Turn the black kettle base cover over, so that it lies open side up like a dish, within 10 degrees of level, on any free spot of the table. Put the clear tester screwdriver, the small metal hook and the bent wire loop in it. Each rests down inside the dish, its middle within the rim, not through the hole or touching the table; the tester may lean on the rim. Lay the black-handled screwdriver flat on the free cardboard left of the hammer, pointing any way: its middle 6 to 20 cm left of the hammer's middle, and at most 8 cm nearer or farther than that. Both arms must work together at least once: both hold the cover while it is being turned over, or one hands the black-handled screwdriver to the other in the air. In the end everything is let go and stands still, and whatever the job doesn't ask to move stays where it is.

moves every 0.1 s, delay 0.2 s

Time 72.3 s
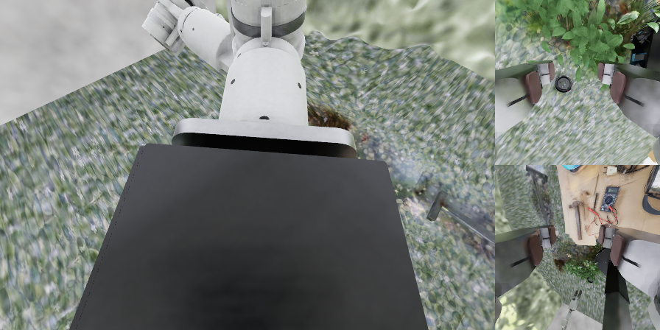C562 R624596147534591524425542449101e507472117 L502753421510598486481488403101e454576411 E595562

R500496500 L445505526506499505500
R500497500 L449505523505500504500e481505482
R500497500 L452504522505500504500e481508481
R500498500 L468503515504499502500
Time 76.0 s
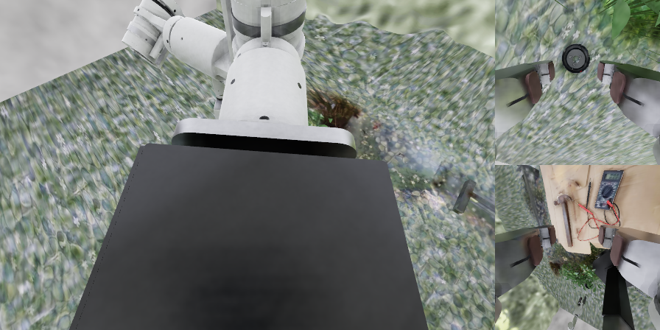C561 R627590147534591524425542448101e510467118 L468753439501600500483500401101e445573401 E595562

R500518500e501518500 L500518500e499517500
R500518500e501518500 L500518500e499517499
R500517500e501518500 L500517500e499517499
R500518500e501518500 L500517500e499517500
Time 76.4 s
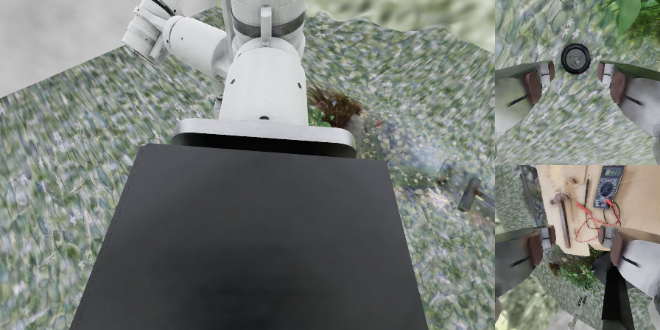C562 R628592147534591524425542449101e510469118 L471755439501600500482500402101e447576401 E595562

R501518500e501518500 L500518500e500517500
R501517500e501518500 L500518500e500517500
R500511500e501511500 L500512500e500511500
R500506500e500505500 L499506500e499505500
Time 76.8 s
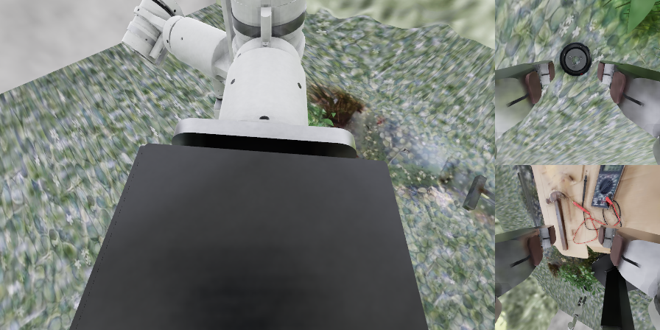C562 R626589143535591524425542449101e508466115 L469752436501600500482500402101e446572399 E595562

R500503500e501503500 L500503500e499502499
R500503500e500504501 L500503500e499502500
R500503500e500505501 L500503500e499502500
R500503500e500506500 L500503499e499502500
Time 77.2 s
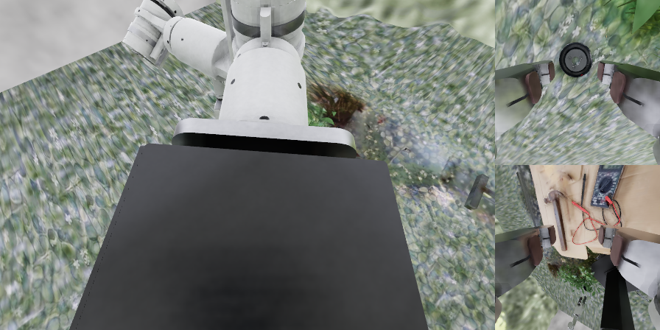C562 R628589146534591524426542448101e510467116 L468753437501600500483500401101e445574399 E595562

R500503500e500505500 L499503500e499503500
R500503500e500504500 L500502500e499502500
R500503500e500505500 L501503500e500503500
R500503500e500505501 L500503500e499503500
